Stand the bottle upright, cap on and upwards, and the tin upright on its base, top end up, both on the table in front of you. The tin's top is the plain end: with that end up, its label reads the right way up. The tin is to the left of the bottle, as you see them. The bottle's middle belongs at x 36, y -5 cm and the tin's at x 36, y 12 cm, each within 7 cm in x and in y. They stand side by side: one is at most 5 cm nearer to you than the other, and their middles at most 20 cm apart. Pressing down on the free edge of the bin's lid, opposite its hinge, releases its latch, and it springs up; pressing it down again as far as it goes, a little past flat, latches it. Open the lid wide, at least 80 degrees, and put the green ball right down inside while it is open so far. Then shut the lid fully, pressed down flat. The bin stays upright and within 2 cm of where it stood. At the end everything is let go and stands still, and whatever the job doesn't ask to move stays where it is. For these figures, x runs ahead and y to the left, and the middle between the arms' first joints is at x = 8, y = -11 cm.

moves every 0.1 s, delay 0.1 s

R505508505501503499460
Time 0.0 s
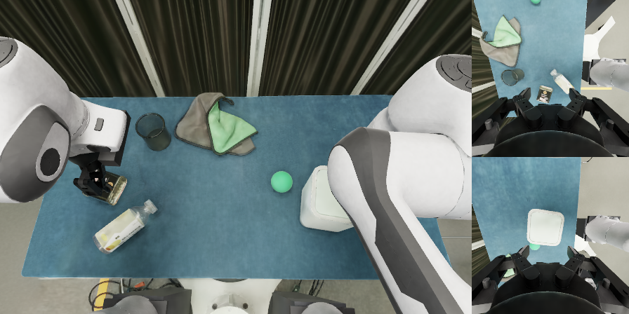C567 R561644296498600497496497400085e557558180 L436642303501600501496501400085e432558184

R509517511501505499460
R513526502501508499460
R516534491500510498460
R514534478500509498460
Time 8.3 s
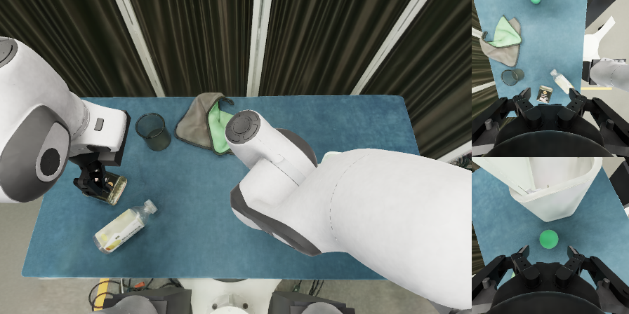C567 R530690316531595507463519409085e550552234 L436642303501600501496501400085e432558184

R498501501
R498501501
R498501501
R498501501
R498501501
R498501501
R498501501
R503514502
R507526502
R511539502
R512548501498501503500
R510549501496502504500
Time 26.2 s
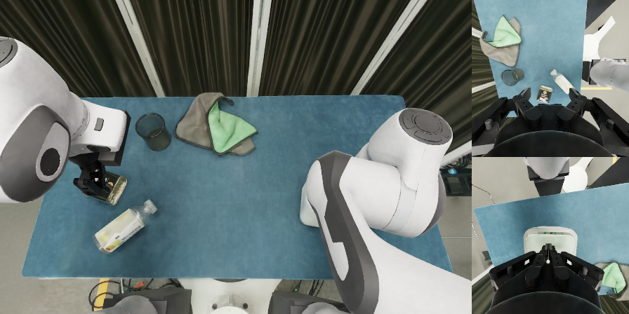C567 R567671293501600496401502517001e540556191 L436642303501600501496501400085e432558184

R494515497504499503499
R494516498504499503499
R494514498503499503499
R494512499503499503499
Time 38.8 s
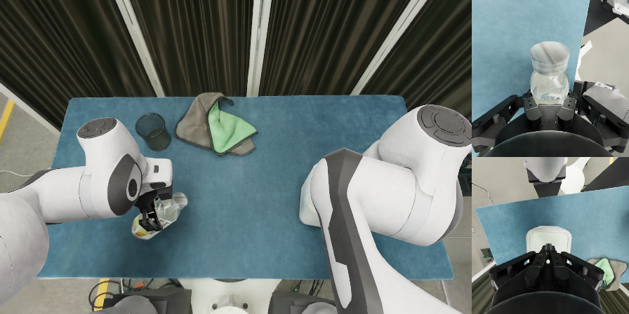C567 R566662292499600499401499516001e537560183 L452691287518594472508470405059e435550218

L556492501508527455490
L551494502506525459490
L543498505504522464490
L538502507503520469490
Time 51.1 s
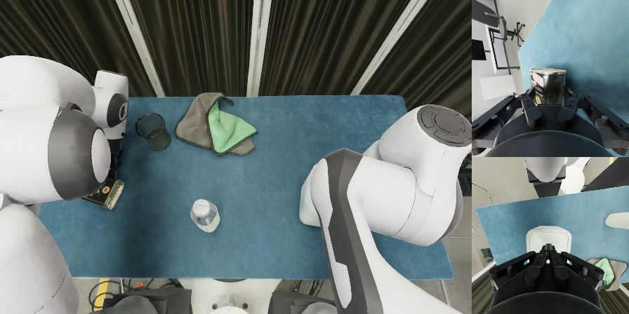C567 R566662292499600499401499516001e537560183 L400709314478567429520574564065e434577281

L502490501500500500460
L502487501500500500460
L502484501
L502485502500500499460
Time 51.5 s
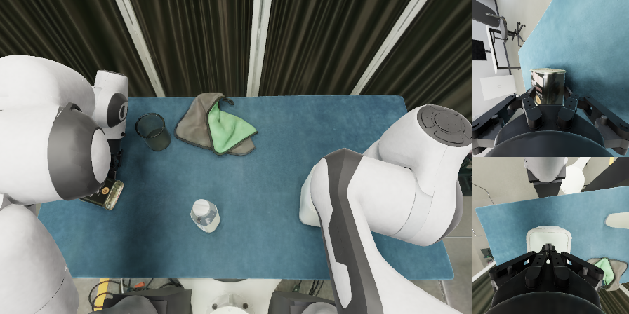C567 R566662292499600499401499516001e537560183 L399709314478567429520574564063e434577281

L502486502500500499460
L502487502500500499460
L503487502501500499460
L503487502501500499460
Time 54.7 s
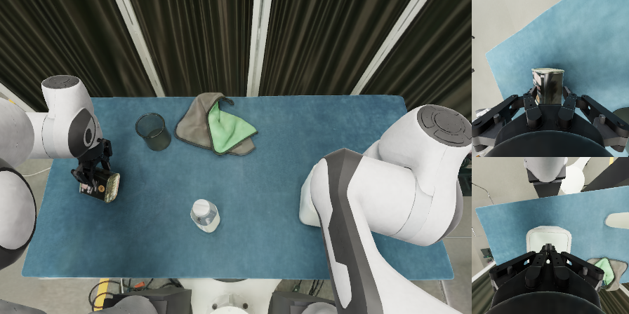C567 R566662292499600499401499516001e537560183 L399702318489596474531528591057e429558255

L507486496530497489490
L505488497526497491490
L504490498523497493490
L502490500520497494490
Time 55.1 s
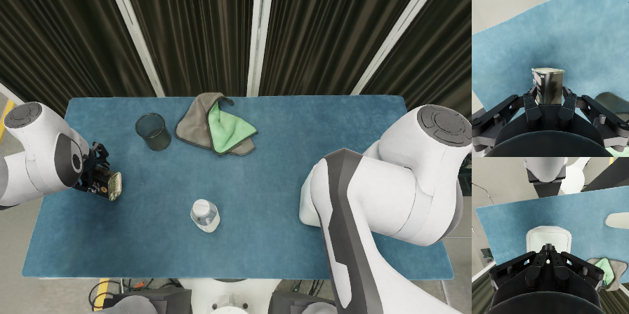C567 R566662292499600499401499516001e537560183 L401700317501600500533500595057e427554244

L501491501518496496490
L501492502515496497490
L502492502514497498490
L502492503513497498490
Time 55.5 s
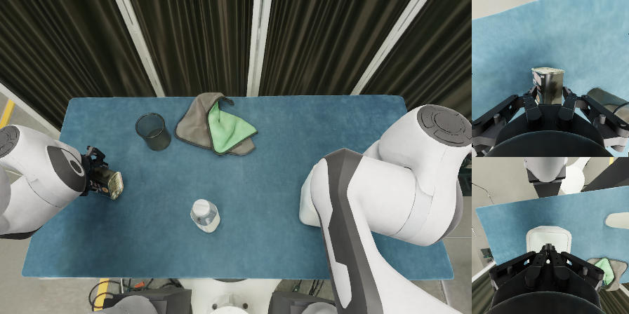C567 R566662292499600499401499516001e537560183 L401700317507599515531483593057e427553241

L501492502513497498490
L499492501512497499490
L497492501512496499490
L496492502511496499490
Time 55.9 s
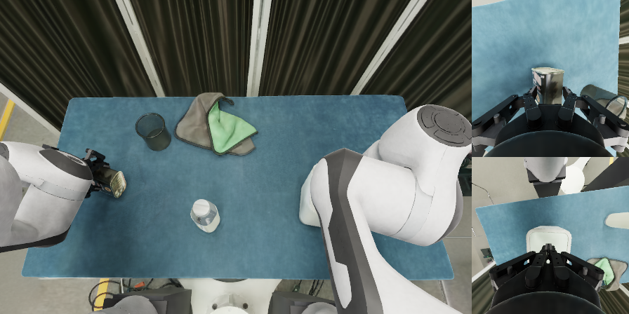C567 R566662292499600499401499516001e537560183 L402700317512596527531471591057e428553241

L496492503511496499490
L497492505511496499490
L497493506512496498490
L497493506512496498490
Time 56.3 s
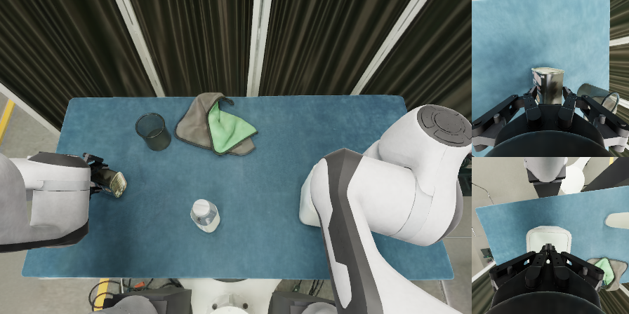C567 R566662292499600499401499516001e537560183 L402700317513593535530463588057e428553241

L495493506509496499490
L492493504506496500490
L490493504503495500528
L489494503503495500528
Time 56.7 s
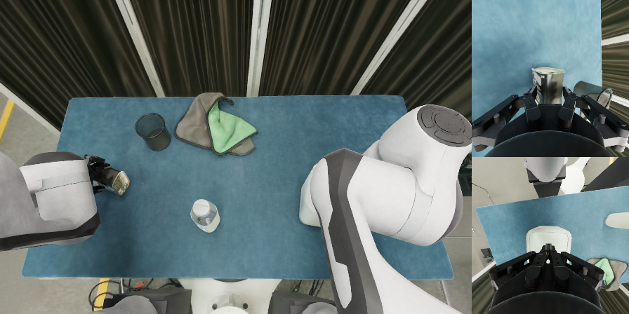C567 R566662292499600499401499516001e537560183 L404699317515590541530457585057e428553241

L490494503502495500528
L490495502502495500521
L493496499502496500508
L496498497
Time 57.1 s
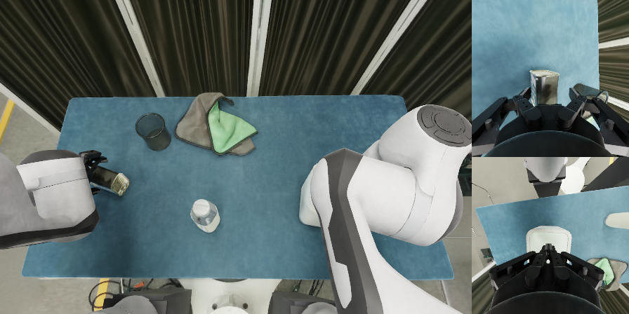C567 R566662292499600499401499516001e537560183 L402698319514589543528455585085e428553241

L500499497
L502500497
L503500497
L503501497
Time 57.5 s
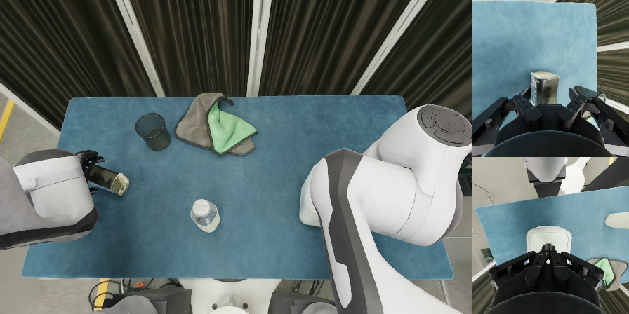C567 R566662292499600499401499516001e537560183 L400698319513589544526454585085e428553241

L502501497
L501501497
L500500497
L500500498
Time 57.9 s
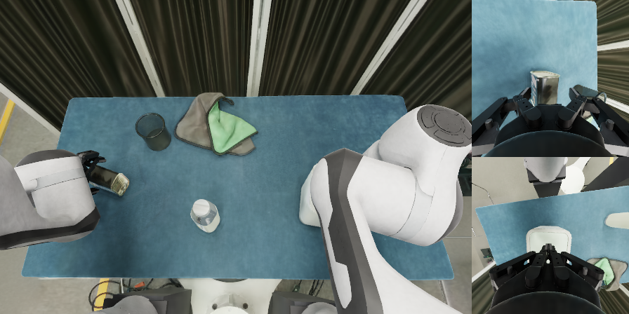C567 R566662292499600499401499516001e537560183 L401698319514589544526454585085e428553241

hold
hold
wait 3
L498487495
L496474490
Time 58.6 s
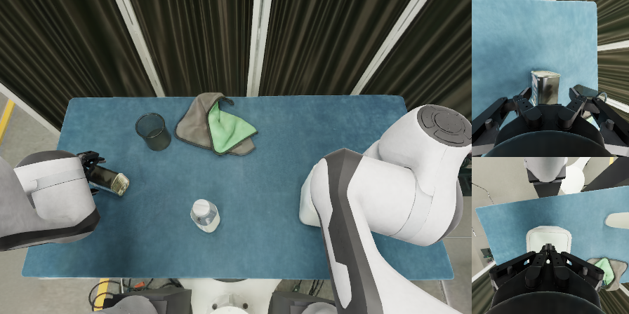C567 R566662292499600499401499516001e537560183 L401698318513589544527454585085e428552239

L495462485500504500500
L495454483501507500500
L495462487502520502500
L496475491502532503500
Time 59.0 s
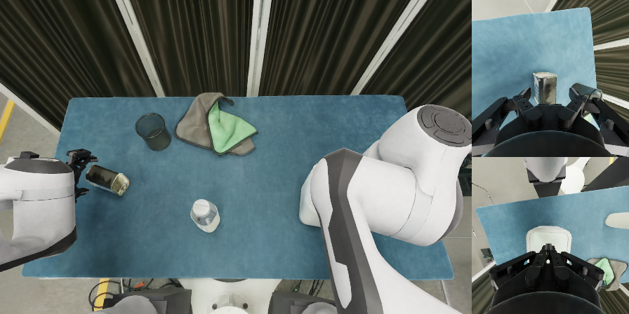C567 R566662292499600499401499516001e537560183 L398689316513590542534456583085e427550228

L495490497502547505500
L491502501502558508500
L485508506503565509500
L480510510504568509500
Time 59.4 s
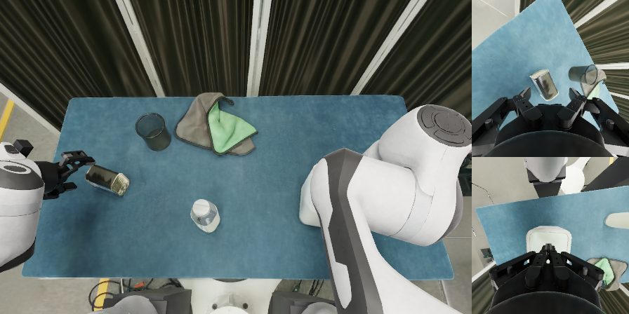C567 R566662292499600499401499516001e537560183 L398682314527588539571455554085e426550219

L476514512505569508500
L474518512506569507500
L473520510508569504500
L472521509510569502500
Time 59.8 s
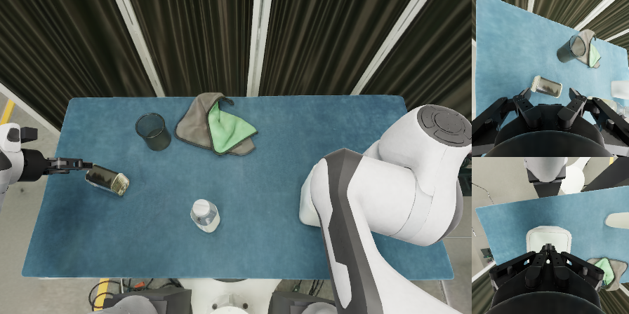C567 R566662292499600499401499516001e537560183 L395681318543586526590459487085e423551229

L471521508513569499500
L470520507515568497500
L470520507517567493500
L471519506519566491500
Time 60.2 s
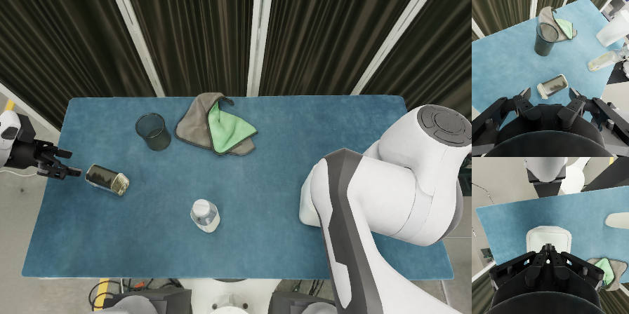C567 R566662292499600499401499516001e537560183 L391682321556582510557470424085e419555245

L473519506519563489500
L474519506519560488500
L477518504514549490500
L480516502509539492500
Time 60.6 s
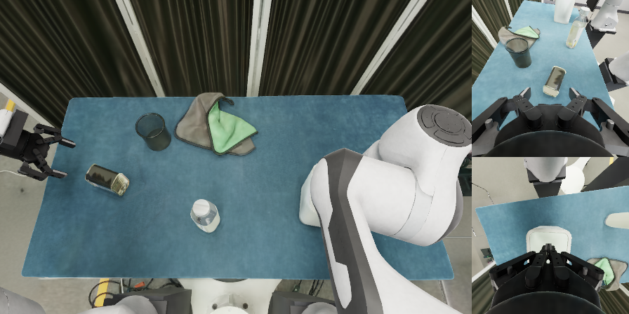C567 R566662292499600499401499516001e537560183 L386683324566575494498494400085e412563259

L484514499502525496500
L487512496498515498500
L489511494495508500500
L490510492494505501500
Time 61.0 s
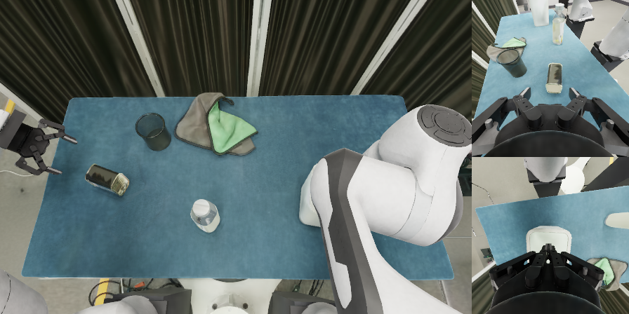C567 R566662292499600499401499516001e537560183 L384685326568572486474505404085e409568265

L490510491493504502500
L490510491493504502500
L492510494494503501500
L494508497495501501500
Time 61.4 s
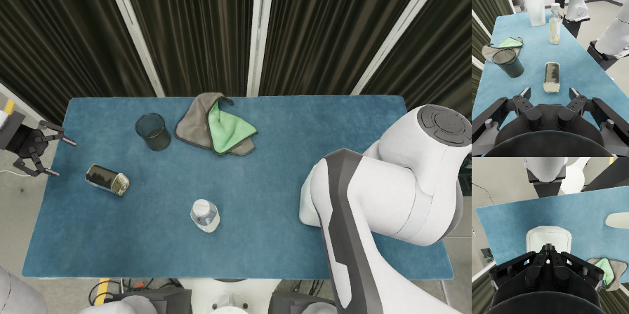C567 R566662292499600499401499516001e537560183 L383685324567572482471503404085e408569266

L496505499497500501500
L498502500
L500498500
L501496500
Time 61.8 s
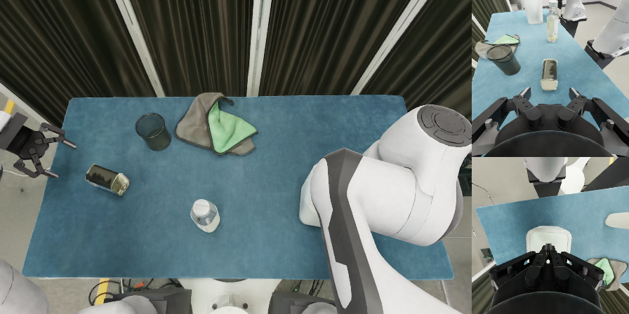C567 R566662292499600499401499516001e537560183 L381688324566572479470500405085e407572269

L502496500
L502497499
L502497499
L502497499
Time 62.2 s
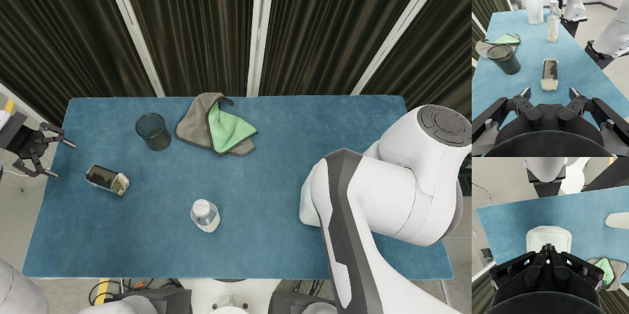C567 R566662292499600499401499516001e537560183 L381688324566572479470499405085e407572269

L502497499
L502497499
L502498498
L502499498
L502500497
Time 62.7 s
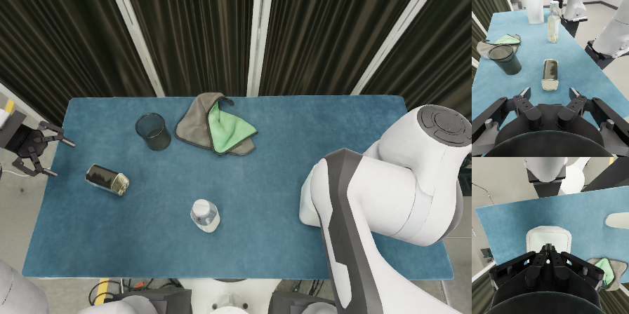C567 R566662292499600499401499516001e537560183 L381687325566572479470500405085e407571268

L502501497
L502501498
hold
hold
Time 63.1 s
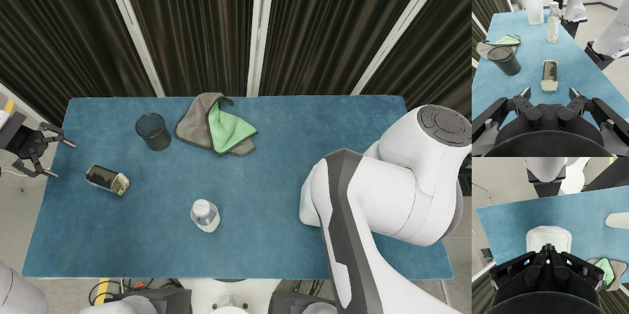C567 R566662292499600499401499516001e537560183 L382687324567572479471499404085e407571268

hold
hold
L499501501
L499502501
L499502501
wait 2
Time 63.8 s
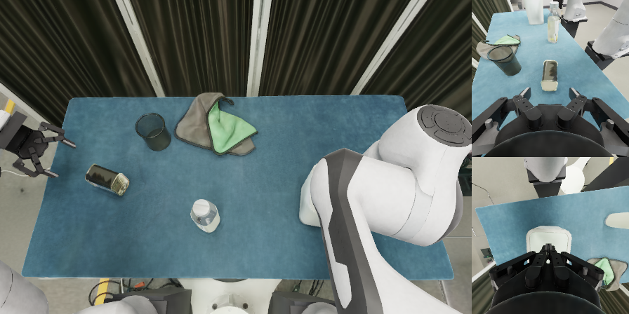C567 R566662292499600499401499516001e537560183 L382687324566572479470500404085e408571268

hold
L512511498500502500500
L525521495500504500500
L535531492500503500500
L540536489
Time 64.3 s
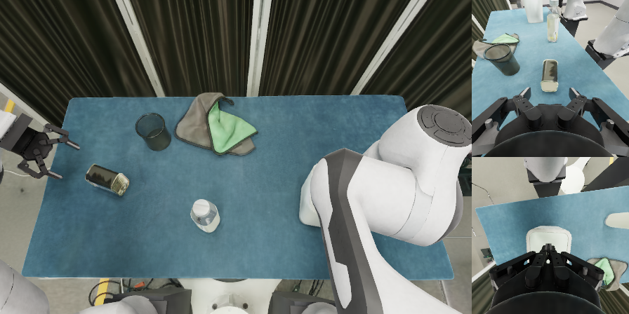C567 R566662292499600499401499516001e537560183 L385690323565572478469499405085e408571268

L536534489
L532530490502500498500
L524522495503499497500
L519517499504498497500
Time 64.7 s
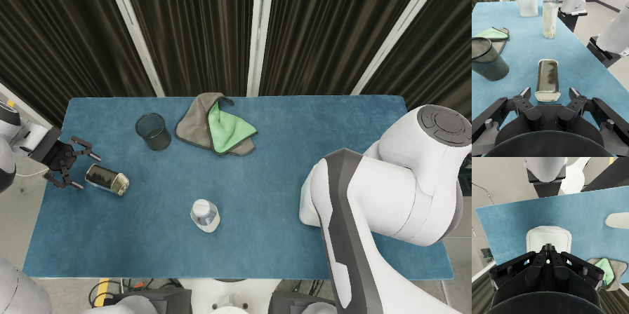C567 R566662292499600499401499516001e537560183 L395701318563573474466495406085e411571270

L512509503504498497500
L508505506504497497500
L505501508504497497492
L504500509504497496492
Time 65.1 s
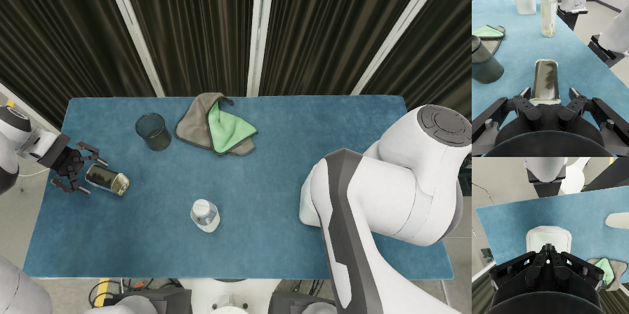C567 R566662292499600499401499516001e537560183 L398704317563573473465495406085e412571270

L504500509504497496492
L504500508504498496500
L503500506503498497500
L501501503
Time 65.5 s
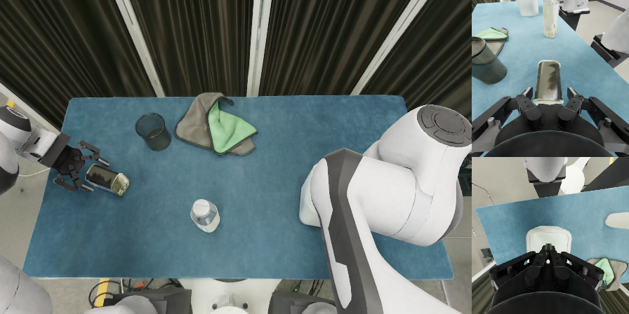C567 R566662292499600499401499516001e537560183 L399704318564573476467498406077e412571270

hold
hold
hold
hold
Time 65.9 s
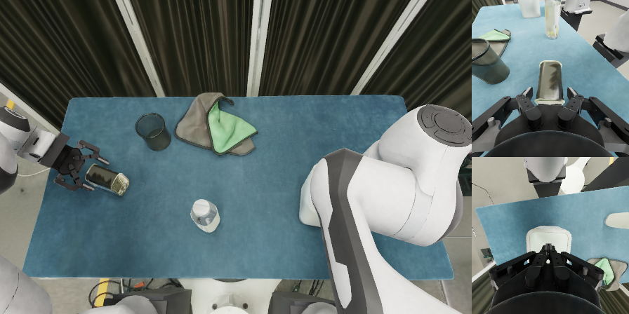C567 R566662292499600499401499516001e537560183 L399704319566572478468500405077e412571270

L501501501499500500483
L501500501499501500483
L501500501499501500460
L500499501499500500460
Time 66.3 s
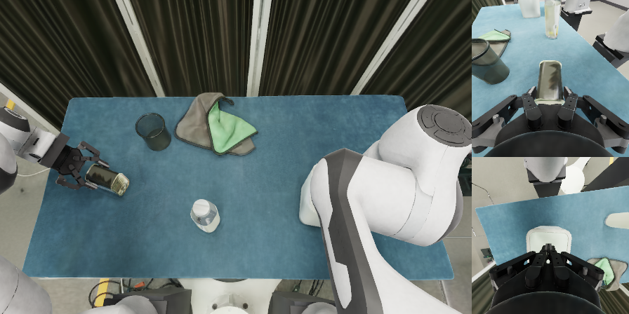C567 R566662292499600499401499516001e537560183 L399704319566572478468500405060e411571270

L499499500499500500460
L499500500499500500460
L499500500499500500460
L499500500499500500460
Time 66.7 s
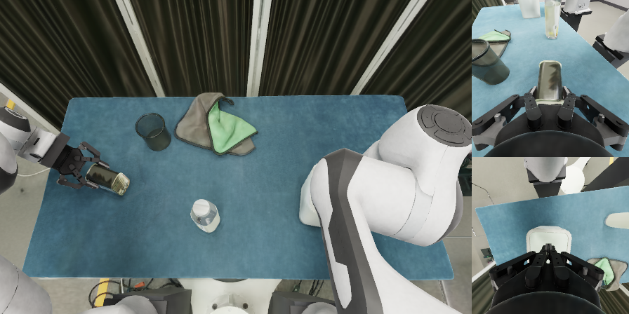C567 R566662292499600499401499516001e537560183 L400704319566572478468500405054e411571270

L499500500
L499500500
L499500500
L499500500
L499485500
L499470500
L499453500
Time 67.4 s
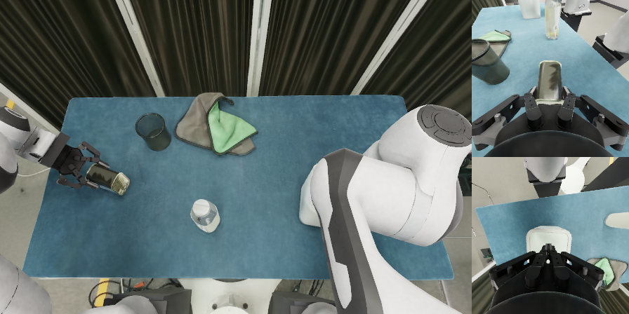C567 R566662292499600499401499516001e537560183 L400704319566571477468500405054e411571270

L498439499
L497446497
L498460494501501503490
L499475492
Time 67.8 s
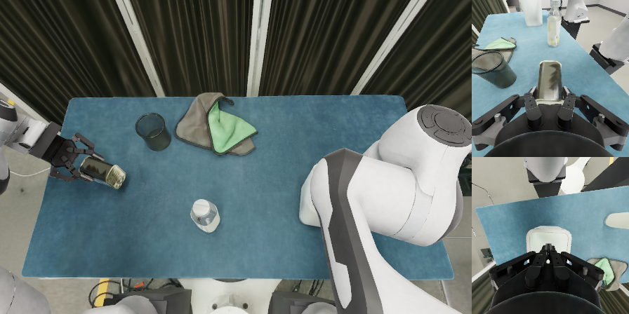C567 R566662292499600499401499516001e537560183 L399693321567570477468500405054e412568267

L501486490
L502491489
L502492489
L502491491
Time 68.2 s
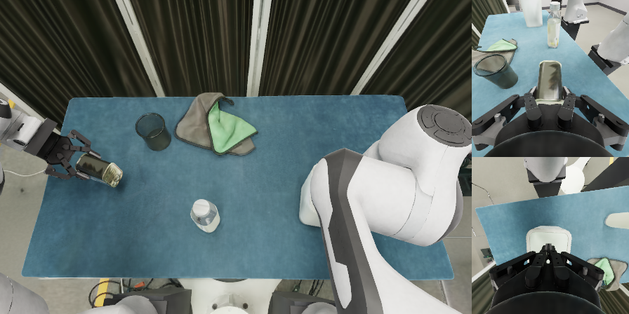C567 R566662292499600499401499516001e537560183 L399690321566571477468499405054e413566264

L502490494
L502492497
L502495499
hold
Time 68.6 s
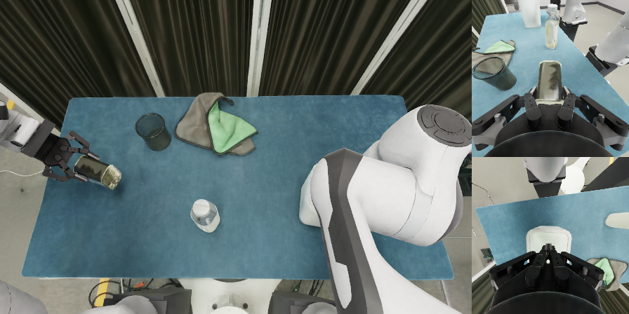C567 R566662292499600499401499516001e537560183 L399688319566572477468499405054e414564262

L500503501
L499505502
L498505502
L497504502
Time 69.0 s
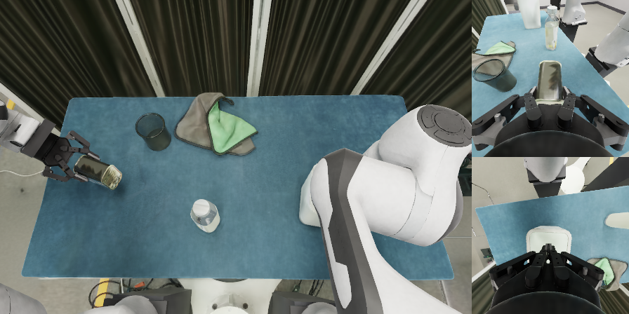C567 R566662292499600499401499516001e537560183 L400687318566572477467499405054e414563261

L497504502
L498504502
L498504502
L499503502
L499502502
